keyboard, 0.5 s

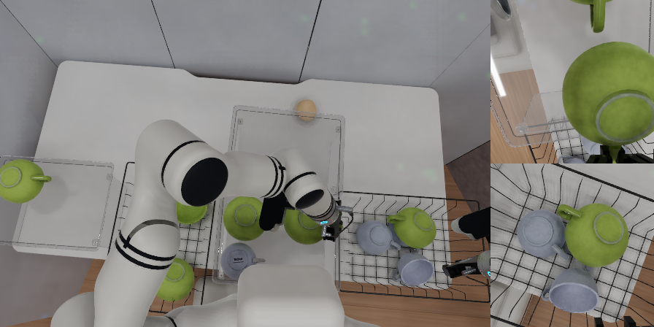R 475 868 19, 4 100 0, 95 -3 32, 27. L 208 837 107, 40 91 -10, 23 1 97, 11. Camera 1032, 0 96 29, 100 0 0

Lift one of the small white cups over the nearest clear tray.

R> d2 f14 L> a1 f3 x11
